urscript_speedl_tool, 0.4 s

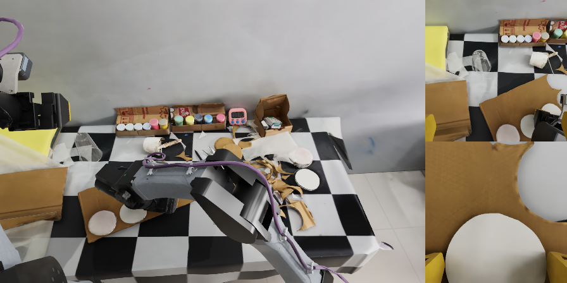R -156 701 394, 8 87 48, 99 0 -17, 71. L -342 362 387, -3 72 69, 100 -1 6, 93. Camera 723, 0 75 66, 100 0 0

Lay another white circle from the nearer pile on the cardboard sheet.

speedl(in_tool([-0.001, 0.000, 0.000, 0.00, 0.00, 0.00]), a=5) # right
rq_move(89) # right
speedl(in_tool([0.000, 0.000, 0.000, 0.00, 0.00, 0.00]), a=5) # left
rq_move(0) # left
